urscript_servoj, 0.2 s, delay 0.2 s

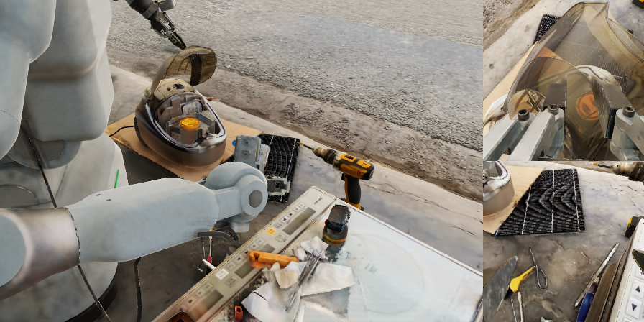R joints -66 35 6 107 25 -14 -40, 382 -106 277, 31 77 -56, 92 -38 -1, 100. L joints 2 52 71 -135 -72 10 15, 241 426 416, 64 -13 -76, -20 -98 0, 22. Camera 219 -792 828, 14 80 -58, 99 -17 1
servoj([-1.1492, 0.6113, 0.1019, 1.8693, 0.4442, -0.2386, -0.7048]) # right
rq_move(3) # right
servoj([0.0350, 0.9058, 1.2340, -2.3563, -1.2532, 0.1725, 0.2570]) # left
rq_move(200) # left

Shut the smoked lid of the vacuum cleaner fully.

rq_move(1) # right
servoj([0.0766, 0.6854, 1.2315, -2.3739, -1.2391, 0.2352, 0.0994]) # left
rq_move(199) # left
